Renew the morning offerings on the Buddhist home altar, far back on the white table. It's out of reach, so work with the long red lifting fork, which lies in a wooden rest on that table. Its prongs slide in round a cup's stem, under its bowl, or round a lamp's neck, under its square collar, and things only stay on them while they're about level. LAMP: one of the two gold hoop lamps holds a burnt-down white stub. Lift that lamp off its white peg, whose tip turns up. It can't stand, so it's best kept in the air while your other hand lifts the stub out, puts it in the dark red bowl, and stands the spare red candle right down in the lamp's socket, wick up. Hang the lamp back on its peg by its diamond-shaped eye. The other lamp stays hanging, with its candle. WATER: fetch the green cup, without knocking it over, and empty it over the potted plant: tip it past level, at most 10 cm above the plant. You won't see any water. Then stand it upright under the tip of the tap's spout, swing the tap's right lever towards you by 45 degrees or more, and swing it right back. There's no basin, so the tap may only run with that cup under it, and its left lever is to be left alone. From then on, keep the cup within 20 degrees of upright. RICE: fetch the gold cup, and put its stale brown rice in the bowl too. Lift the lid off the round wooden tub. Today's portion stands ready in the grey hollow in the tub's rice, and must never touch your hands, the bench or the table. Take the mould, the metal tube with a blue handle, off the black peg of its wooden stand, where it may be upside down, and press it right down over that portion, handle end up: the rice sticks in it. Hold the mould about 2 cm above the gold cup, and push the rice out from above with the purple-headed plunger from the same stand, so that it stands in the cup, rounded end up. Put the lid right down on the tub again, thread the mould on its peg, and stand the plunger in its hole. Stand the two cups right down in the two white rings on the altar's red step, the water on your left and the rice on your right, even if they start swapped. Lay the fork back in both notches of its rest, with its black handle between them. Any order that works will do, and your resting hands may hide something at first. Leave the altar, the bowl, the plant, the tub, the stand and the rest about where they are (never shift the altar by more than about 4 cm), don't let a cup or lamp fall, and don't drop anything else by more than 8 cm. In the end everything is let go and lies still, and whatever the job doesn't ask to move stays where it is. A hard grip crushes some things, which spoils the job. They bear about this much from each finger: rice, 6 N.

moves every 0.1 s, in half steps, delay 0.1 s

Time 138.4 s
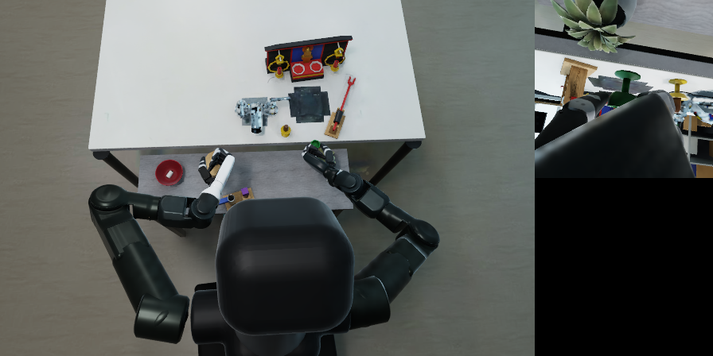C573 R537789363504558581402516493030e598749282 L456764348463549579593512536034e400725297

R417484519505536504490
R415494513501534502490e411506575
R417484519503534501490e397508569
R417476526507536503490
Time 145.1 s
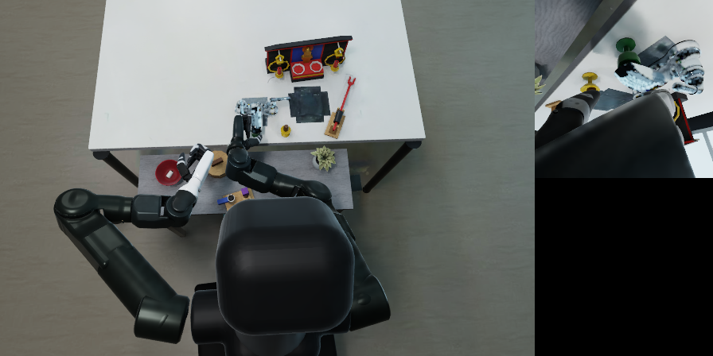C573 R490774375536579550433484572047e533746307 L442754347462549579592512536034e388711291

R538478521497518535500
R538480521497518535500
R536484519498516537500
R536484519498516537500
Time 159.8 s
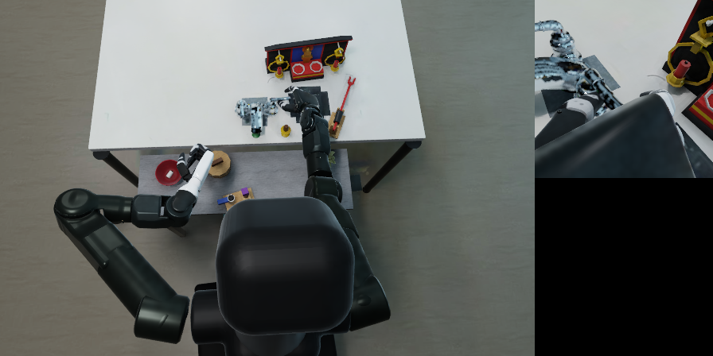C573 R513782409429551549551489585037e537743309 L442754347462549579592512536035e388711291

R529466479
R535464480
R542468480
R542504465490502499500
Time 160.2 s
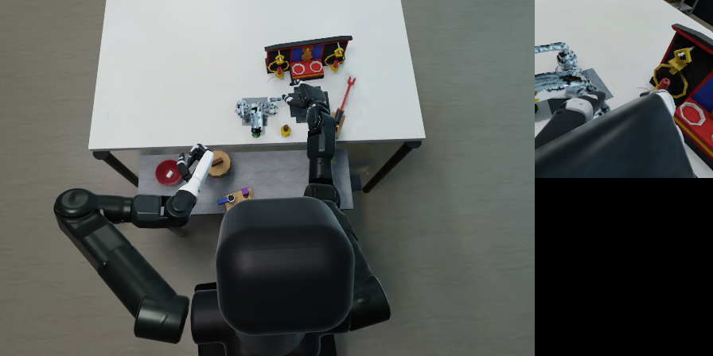C573 R518766408429546554551481584038e537748306 L442754347462549579592512536035e388711291

R530534469486504500500
R518542481487504499500
R506544484487502499500
R503542483488500500500
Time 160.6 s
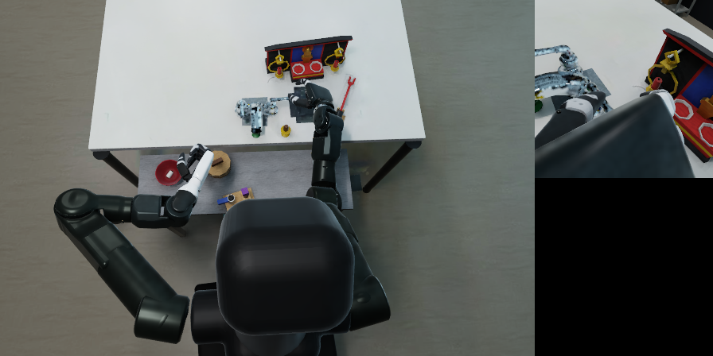C573 R521765406430547554552482584038e538750305 L442754347462549579592512536035e388711291

R505542485488500500500
R503542483487502499500
R504532488490502499500
R500518493
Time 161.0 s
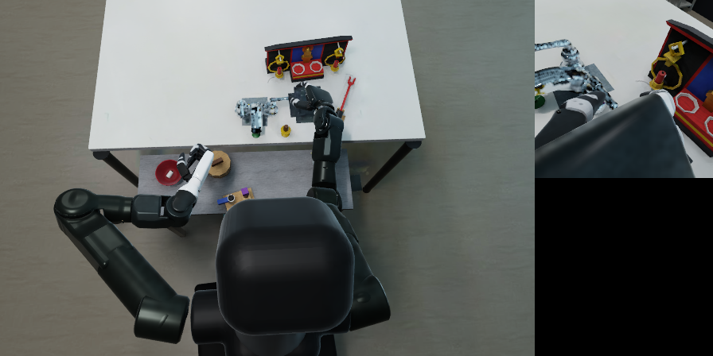C573 R522769404430549552553485584038e539750304 L442754347462549579592512536035e388711291

R499508496
R499506498
hold
hold
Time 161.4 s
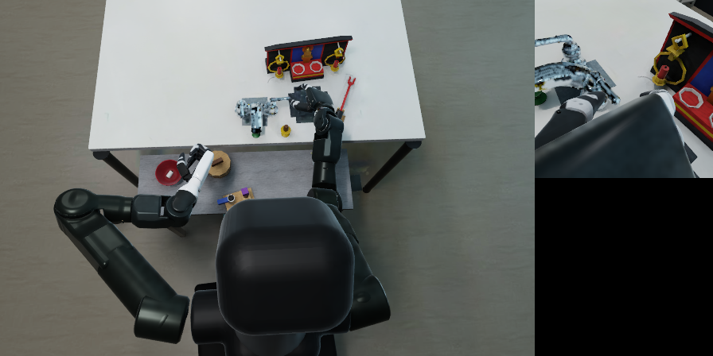C573 R522770404430550551552486584038e539751304 L442754347462549579592512536035e388711291

hold
hold
R521478503 L525508510
R544456505503500501500 L553514518
R543456508 L551514517
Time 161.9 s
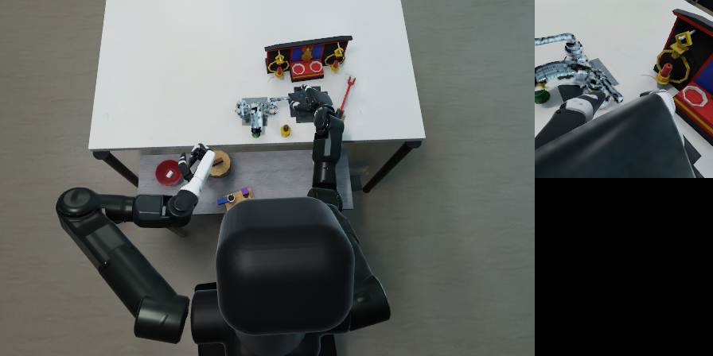C573 R524769403430550550552488585038e540750304 L446755348462549578592512537035e391713293

R544458509 L558514515499504498500
R540462507 L563520516
R542458506 L569522522498502501500
R538466506 L559516514
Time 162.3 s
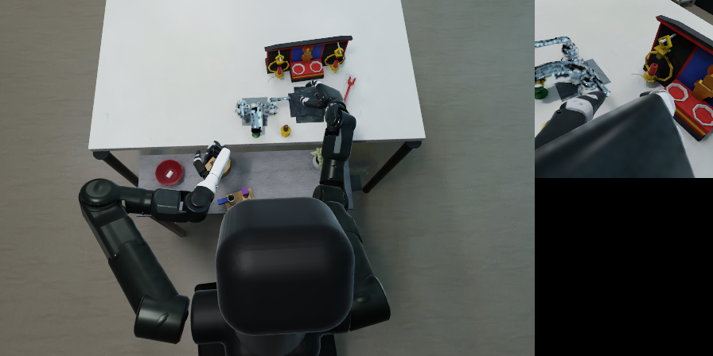C573 R531763404430550551552488584038e544749306 L457759351464550578593512535035e400717300

R520478506 L553514515497504499500
R507490503 L563518519
R501494502 L570520523
R500494500 L558514512
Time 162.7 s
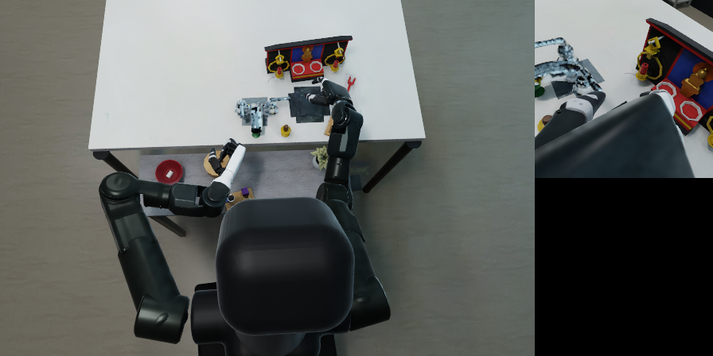C573 R534761405431550552553487584038e546748307 L468762355465551578593512534035e410721305

R500494500 L555514512497504499500
R500496500 L563518516e557504522
R498496501 L572520522497504499500
L564512513
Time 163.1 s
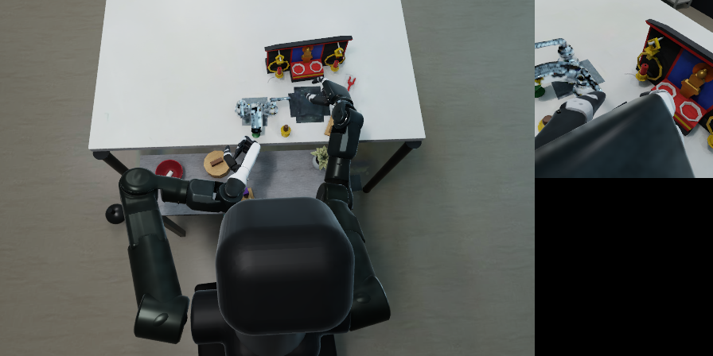C573 R534761405430550552553487584038e546748307 L479765358466553578594513532035e421723308

L558514512
L565520515
L572524520497502499500
L560518511496504498500
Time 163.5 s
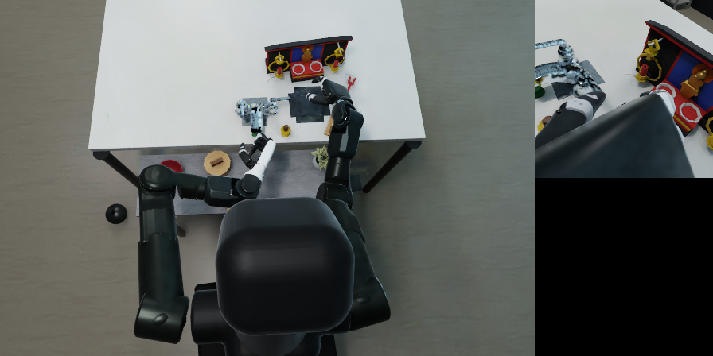C573 R534760405430550552553486584038e546748307 L490769361467553578594513531035e431725311

L556514513
L563518516497502499500
L571522521497502499500e570500505
Re489496502 L557514511
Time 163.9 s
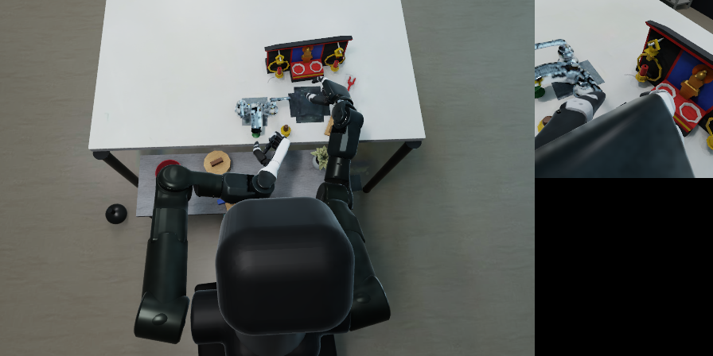C573 R534760405430550552553486584038e545748307 L501773364468555577595513530035e442727312

Re489496502 L556512513499504498500
L565518515
R493500500 L568520520
L556514509
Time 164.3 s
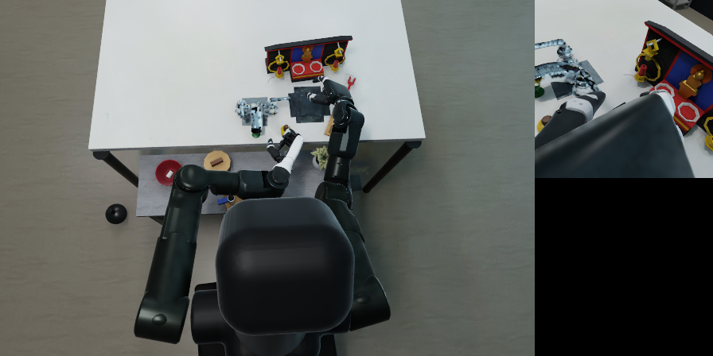C573 R534760405430549552553486584038e545747307 L511776368469556577595512529035e453728311

L547516510499504498500
L539518515
L529516519
L519512511
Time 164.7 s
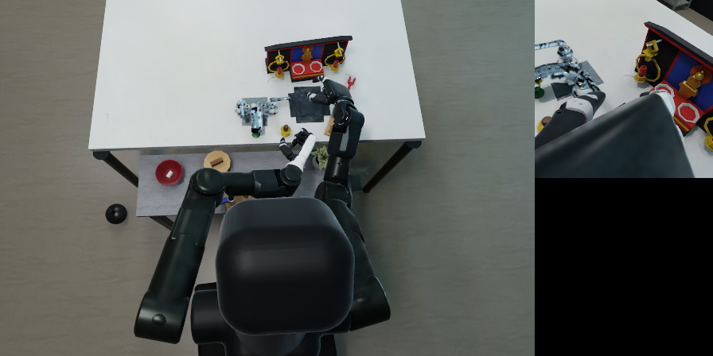C573 R534760405430549552553486584038e545747307 L519779371470556577595512528035e461729310

L511512510
L502514513
L495514515500502500500
L494512513
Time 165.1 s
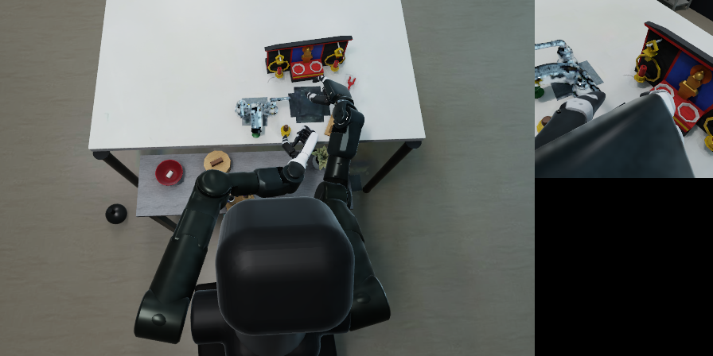C573 R534760405430549552553486584038e545747307 L520781373472556578596512526035e463729309

L495512510
L493514512
L495514510
L497512509
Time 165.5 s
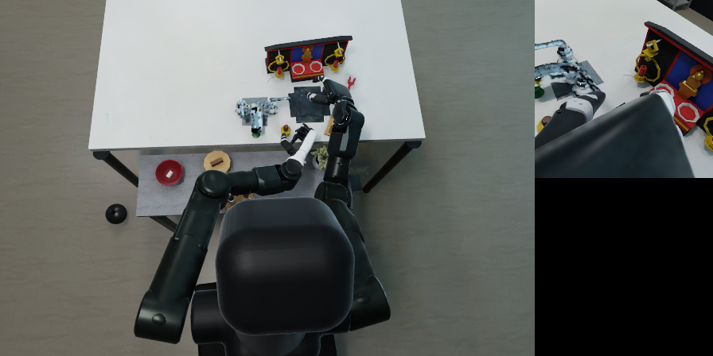C573 R534760405430549552553486584038e545747307 L519782376472556578596512526035e463730309

L499506503
L500504500
hold
hold
